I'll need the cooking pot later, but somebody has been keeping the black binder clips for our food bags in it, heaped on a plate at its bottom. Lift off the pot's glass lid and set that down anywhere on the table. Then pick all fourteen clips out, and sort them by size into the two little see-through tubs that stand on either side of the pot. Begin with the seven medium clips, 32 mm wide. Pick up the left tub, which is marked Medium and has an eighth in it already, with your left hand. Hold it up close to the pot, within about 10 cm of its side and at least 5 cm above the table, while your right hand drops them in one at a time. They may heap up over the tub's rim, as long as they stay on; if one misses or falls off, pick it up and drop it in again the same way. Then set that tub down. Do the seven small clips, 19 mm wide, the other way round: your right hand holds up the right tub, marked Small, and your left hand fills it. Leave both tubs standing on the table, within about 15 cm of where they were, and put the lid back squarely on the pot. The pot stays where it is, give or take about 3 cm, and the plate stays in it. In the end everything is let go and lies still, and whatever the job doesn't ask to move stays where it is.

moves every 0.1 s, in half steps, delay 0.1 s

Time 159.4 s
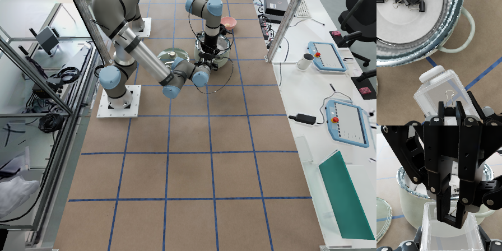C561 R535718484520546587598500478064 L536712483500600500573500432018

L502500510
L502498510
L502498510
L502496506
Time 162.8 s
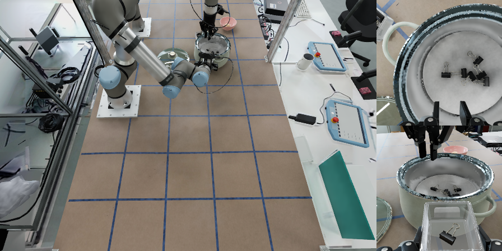C561 R535718484520546587598500478064 L537713534500600500573500432028

hold
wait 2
L502510500500502500500
L504522504
L506532506
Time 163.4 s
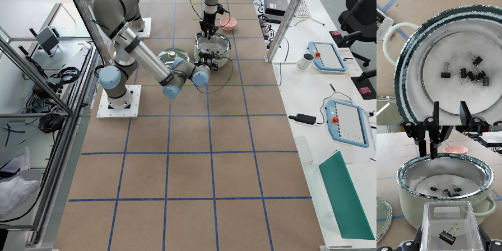C561 R535718484520546587598500478064 L537713534500600500573500432028

L506542508
L506548510
L508550510
L508550510
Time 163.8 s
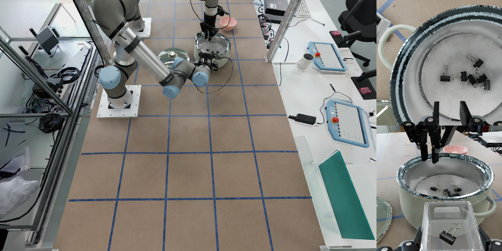C561 R535718484520546587598500478064 L538717535500600500573500431028

L508552510
L506552510
L506552510
L506552510
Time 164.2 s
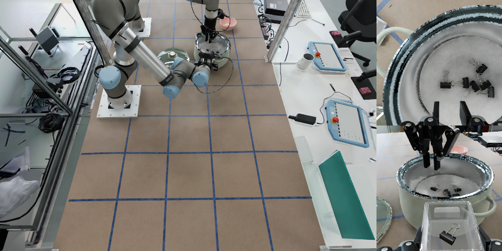C561 R535718484520546587598500478064 L539722536500600500573500431028

L504552508
L504552506
L502552506
L500552504
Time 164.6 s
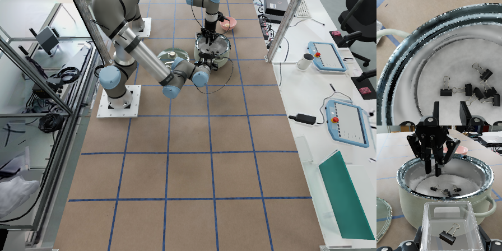C561 R535718484520546587598500478064 L540727536500600500573500431028

L500552504
L500548502
L498544502
L498540502
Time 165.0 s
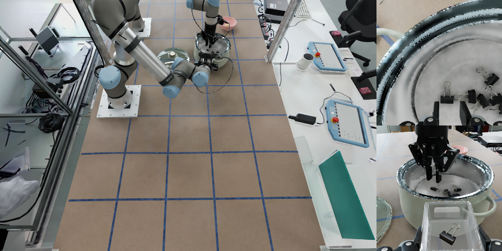C561 R535718484520546587598500478064 L540733537500600500573500431028

L498538500
L498534500
L498532500
L498526500
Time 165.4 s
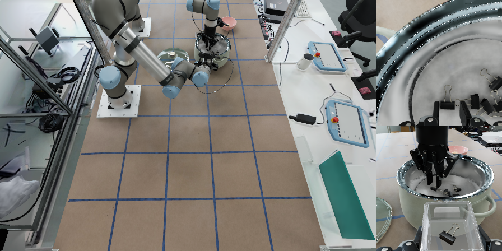C561 R535718484520546587598500478064 L540736537500600500573500431028

L498522500
L498516502
L498512502
L496510502500500500471
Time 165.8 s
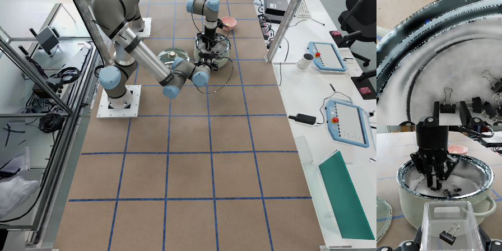C561 R535718484520546587598500478064 L540738537500600500573500431028

L498508502500500500471
L498508500500500500471
L498506500
L498504500500500502482
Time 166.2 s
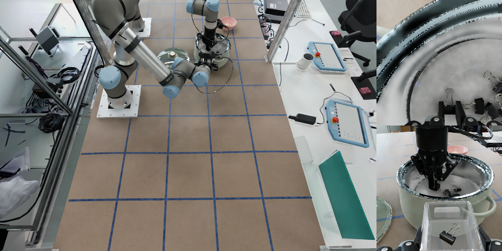C561 R535718484520546587598500478064 L540739537501600500573500431018

L498504500500500502482
L498504500500500502482
L498504500
L498502500
L498502500
L498502500
L498482500
L498460500
L500430492500506500490
L504402484500512500490
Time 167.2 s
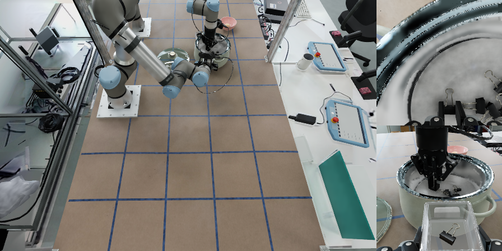C561 R535718484520546587598500478064 L540738537499600500573500431018

L509386462500526498490
L511380442500538500490
L512380428500548498490
L514380418500554498490
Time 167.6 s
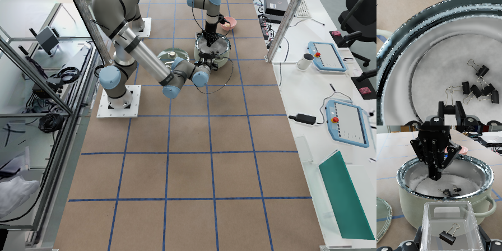C561 R535718484520546587598500478064 L541727533499600500566500425018

L514382414500556498490
L516386412500558500490
L510414432500544500490
L507440452500530500490
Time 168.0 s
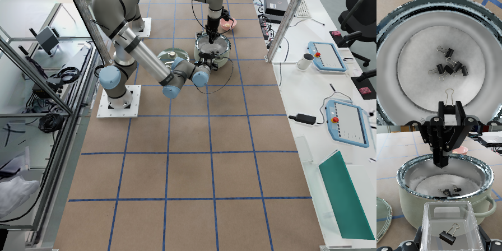C561 R535718484520546587598500478064 L543713524500600500548500412018

L503464472500518500490
L502480484500508500490
L500490492
L500494496
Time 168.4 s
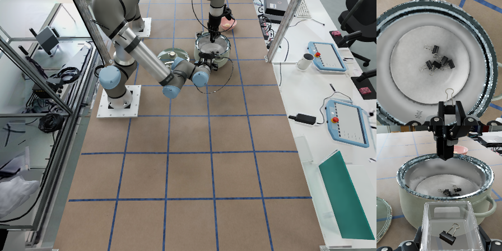C561 R535718484520546587598500478064 L543708519500600500539500408018

L500496498
hold
hold
hold
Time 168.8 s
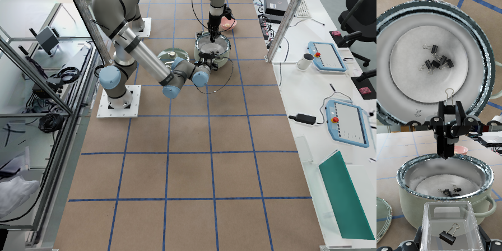C561 R535718484520546587598500478064 L543707519500600500538500408018

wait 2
L493506460500510500490
L473518371500532500490
L447532285500552500490
L449530303500548500490
L442530307500546500490
L457522369500532500490
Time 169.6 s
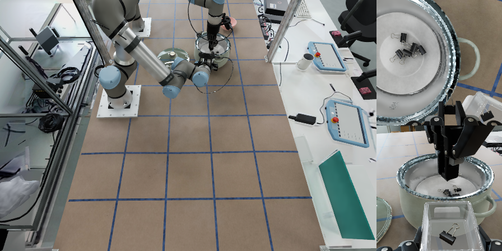C561 R535718484520546587598500478064 L539710500500600500524500403018

L470514417500520500490
L483508452500512500490
L491504476500506500490
L496502488
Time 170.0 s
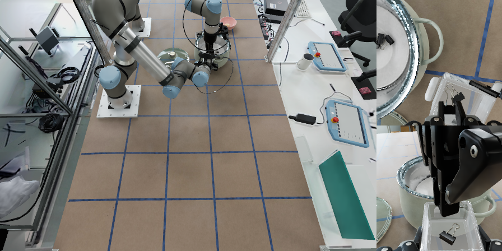C561 R535718484520546587598500478064 L535712488500600500514500401018

L498502496
hold
hold
hold
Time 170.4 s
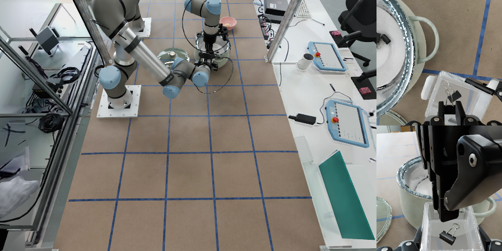C561 R535718484520546587598500478064 L535712486500600500512500401018

L500498502500500500514
L500498502500500500510
L500498502500500500510
L500498502500500500510
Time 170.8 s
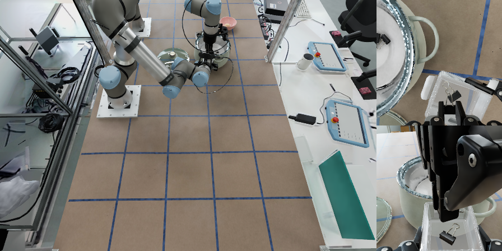C561 R535718484520546587598500478064 L535712486500600500512500401021

hold
hold
hold
hold
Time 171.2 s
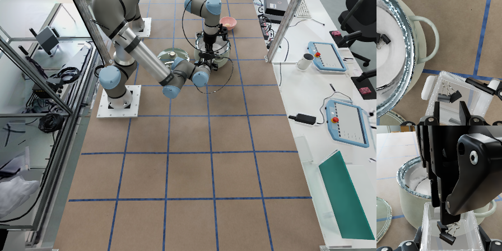C561 R535718484520546587598500478064 L535712487500600500512500401027

hold
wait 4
L509500524500502500500
L522500586500510500500
L532502665500520500500
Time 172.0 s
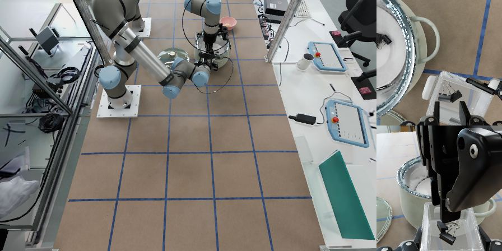C561 R535718484520546587598500478064 L535712488500600500512500401027

L533506735500528500500
L525506703500524500500
L511510712500526500500
L500510674500520500500
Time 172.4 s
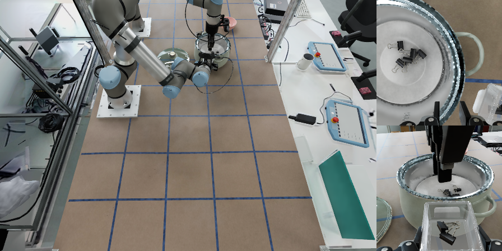C561 R535718484520546587598500478064 L539712510500600500503500400027

L497508626500514500500
L496506582500510500500
L497504544
L499504522
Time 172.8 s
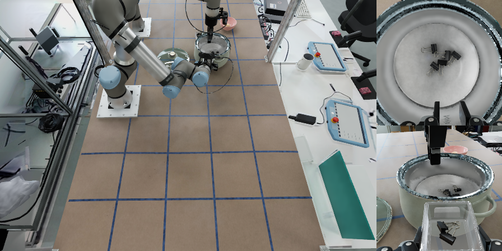C561 R535718484520546587598500478064 L539713526500600500496500400027

L500502510
L500502504
hold
hold
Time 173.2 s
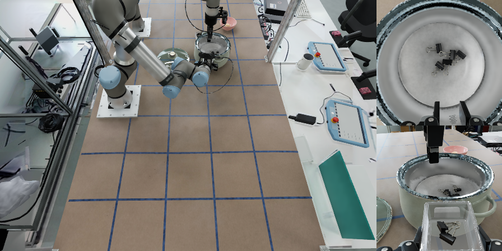C561 R535718484520546587598500478064 L539713528500600500495500400027

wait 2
L502510498
L506520498
L508530498
L510540500
L510544500
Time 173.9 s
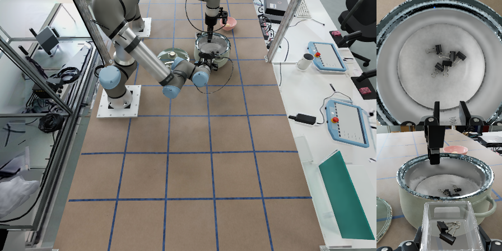C561 R535718484520546587598500478064 L539714528500600500495500400027

L512546500
L512546500500500500495
L512548500500500500495
L510548500500500500494
